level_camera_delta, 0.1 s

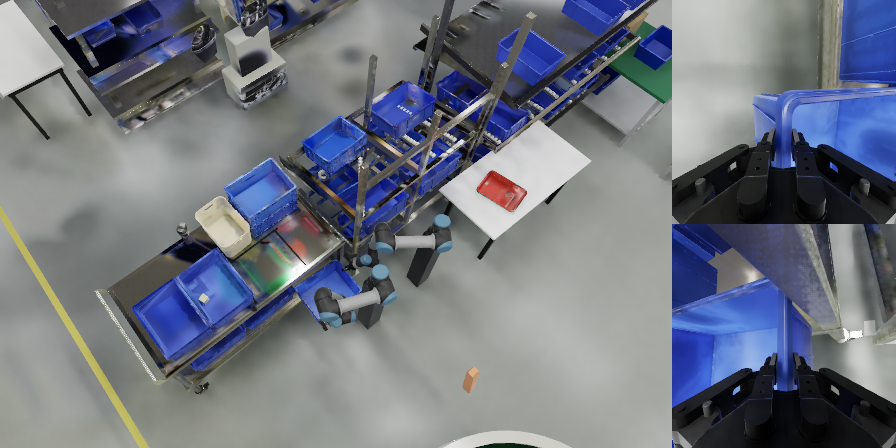R 105 3641 1445, -57 82 4, 70 47 53, 17. L -48 3634 1049, -30 88 37, -52 -48 70, 17. Camera 3835, 1 89 45, 100 -1 0

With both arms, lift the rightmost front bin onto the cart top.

R498496500500500501483 L500500500500500500483
